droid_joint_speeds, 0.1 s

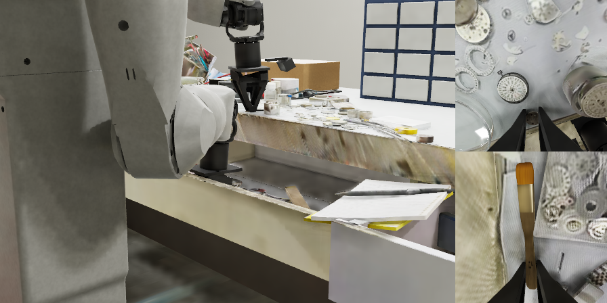R joints -4 2 38 81 83 -38 87, 396 92 -178, -7 4 -100, 100 -1 -7, 11. L joints 74 44 -101 -94 123 54 -43, 573 148 13, 7 -3 -100, -48 -88 -1, 13. Camera -344 -727 186, 68 70 -21, 72 -69 0

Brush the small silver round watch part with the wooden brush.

[0.00, 0.00, 0.00, 0.00, 0.00, 0.00, 0.00, 0.95, 0.05, 0.01, -0.01, -0.03, 0.02, 0.01, -0.01, 0.93]
